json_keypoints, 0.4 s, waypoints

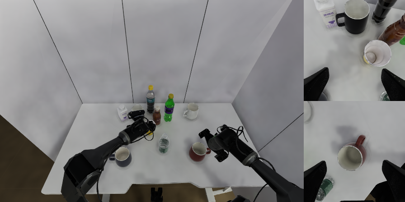R 248 -252 171, 35 -10 -93, -83 -50 -26, 99. L 377 97 147, 55 4 -84, 17 -98 6, 91. Camera -96 57 845, 70 -3 -71, -3 -100 1
{"right": {"points": [205.4, -239.7, 282.4, 296.9, -221.9, 186.2, 198.1, -281.4, 155.2]}, "left": {"points": [311.0, 91.6, 247.4, 386.1, 42.4, 150.4, 367.3, 151.3, 143.8]}}

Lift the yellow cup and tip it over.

{"right": {"points": [201.1, -241.3, 281.6, 291.7, -220.9, 184.8, 193.4, -282.1, 154.1]}, "left": {"points": [342.6, 20.5, 222.2, 422.4, -17.9, 124.4, 396.8, 88.5, 123.0]}}
